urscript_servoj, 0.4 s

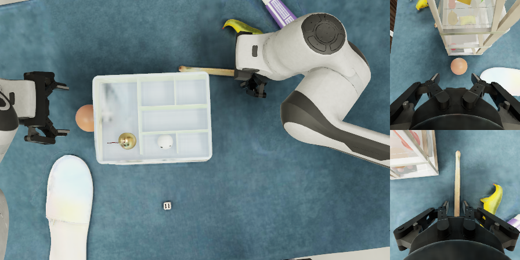R joints -60 72 68 -116 -73 129 -81, 580 -140 30, 5 24 -97, 99 -16 1, 40. L joints -18 24 29 -125 -50 128 97, 528 269 88, 0 -44 -90, -100 7 -3, 85. Camera 375 2 998, 9 -1 -100, -10 -99 0
servoj([-1.0425, 1.2480, 1.1930, -2.0213, -1.2666, 2.2577, -1.4085]) # right
rq_move(136) # right
servoj([-0.3175, 0.4112, 0.5120, -2.1766, -0.8748, 2.2313, 1.6878]) # left
rq_move(1) # left

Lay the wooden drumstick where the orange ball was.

servoj([-1.0100, 1.2708, 1.1774, -1.9926, -1.2653, 2.2719, -1.3928]) # right
servoj([-0.3292, 0.3299, 0.5571, -2.1917, -0.7789, 2.1591, 1.6076]) # left
rq_move(0) # left
